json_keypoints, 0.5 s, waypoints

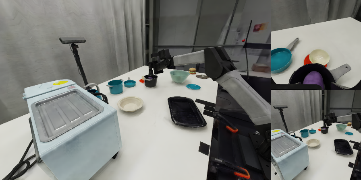R 602 -340 104, 80 -43 -41, -47 -88 2, 64. Camera 265 423 388, 50 -73 -46, -84 -54 -5
{"arm": {"points": [506.1, -287.6, 154.0, 622.0, -302.4, 103.8, 582.4, -376.8, 105.2]}}

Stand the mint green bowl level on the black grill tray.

{"arm": {"points": [352.8, -377.6, 198.5, 444.8, -380.4, 110.7, 427.5, -459.0, 135.6]}}
